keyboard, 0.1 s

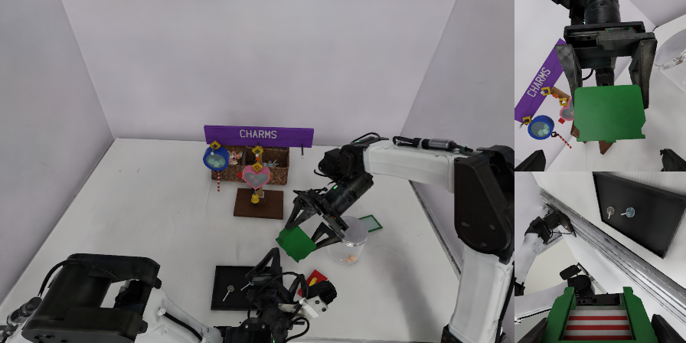R 106 529 383, -72 51 -47, 64 75 -17, 74. L 70 529 306, 30 -5 95, 60 78 -15, 89. Camera 691, 1 67 75, 100 -2 0

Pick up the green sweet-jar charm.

R> x6
